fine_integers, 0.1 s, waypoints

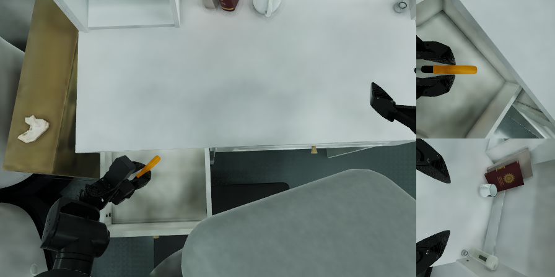R 387 -336 236, 81 21 -55, 28 -96 4, 92. L 229 252 -112, 35 -41 -84, -74 -67 2, 20. Camera 167 58 866, 16 -1 -99, -4 -100 0
38748,-33612,23574,-26479,-4076,-14370,9240,22928,25170,-11156,25605,-11276,7471,1991

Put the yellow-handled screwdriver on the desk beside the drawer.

38748,-33612,23574,-26479,-4076,-14370,9240,22516,24525,-8218,25236,-12170,7171,0
